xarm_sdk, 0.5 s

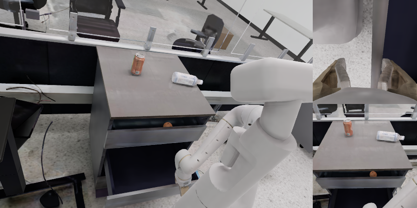R 188 -103 -369, -11 -21 -97, 99 -1 -11, 63. Camera -208 510 700, 65 -41 -64, -29 -91 29
arm.set_servo_cartesian([188.0, -102.7, -368.9, -173.8, 12.2, 91.0])
arm.set_gripper_position(304)

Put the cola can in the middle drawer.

arm.set_servo_cartesian([197.1, -102.6, -339.6, -174.3, 12.1, 90.5])
arm.set_gripper_position(298)
